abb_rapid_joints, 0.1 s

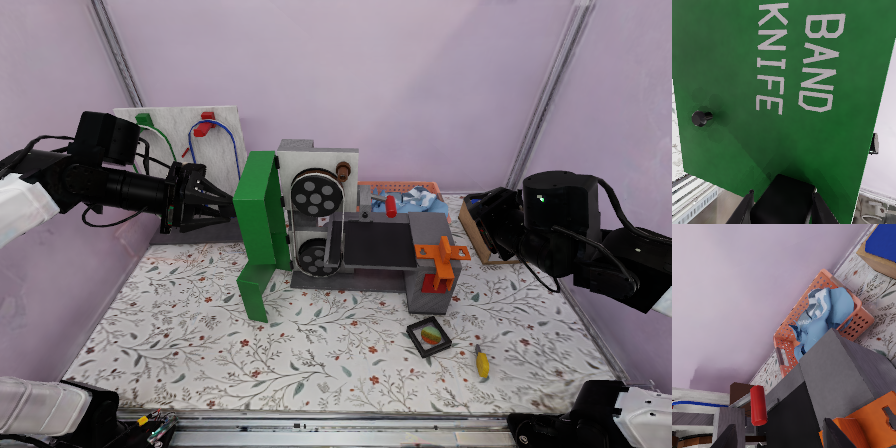R joints 45 55 51 -20 30 71, 285 -244 295, 93 18 -31, -17 -56 -81, 50. L joints -13 72 74 -48 57 -52, 255 196 324, 19 -90 -38, 8 -38 92, 36. Camera -174 6 647, 77 1 -64, 0 -100 -1
T_ROB_R: MoveAbsJ [45.1,55.0,51.1,-19.5,30.2,70.9], vmax, fine, tool0;
T_ROB_R: g_MoveTo 49.5;
T_ROB_L: MoveAbsJ [-12.7,71.5,74.1,-47.5,56.6,-51.5], vmax, fine, tool0;
T_ROB_L: g_MoveTo 36.0;

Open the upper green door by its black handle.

T_ROB_R: g_MoveTo 49.2;
T_ROB_L: MoveAbsJ [-8.4,75.9,79.7,-56.8,58.4,-42.4], vmax, fine, tool0;
T_ROB_L: g_MoveTo 31.3;
